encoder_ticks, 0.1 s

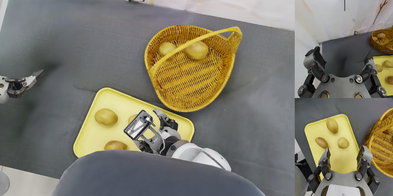R joints -94 -70 52 -119 -83 -18 53, 270 36 87, 36 61 -71, 88 -48 3, 89. L joints 118 -86 -123 -125 64 -38 -21, 350 357 229, 93 -23 -28, -24 -97 0, 121. Camera 191 13 1034, 16 4 -99, 23 -97 0
977,1250,2643,694,1105,1838,2646,89,3389,1072,649,630,2771,1611,1805,121

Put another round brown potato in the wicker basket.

983,1242,2639,720,1103,1837,2629,84,3389,1072,649,630,2771,1611,1805,121
